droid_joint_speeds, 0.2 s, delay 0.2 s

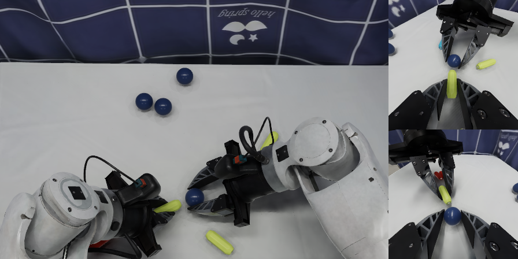R joints -66 -72 64 -72 -12 4 76, 402 4 21, -7 78 -62, 100 9 0, 35. L joints 94 -80 -81 -108 41 40 -71, 375 61 28, 31 -53 -79, -86 -51 0, 18. Camera 104 6 815, 48 1 -88, 1 -100 0

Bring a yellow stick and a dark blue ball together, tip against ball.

[0.00, 0.00, 0.00, 0.01, 0.00, -0.01, 0.00, 0.74, -0.02, -0.07, 0.08, 0.05, 0.03, 0.01, 0.07, 0.95]
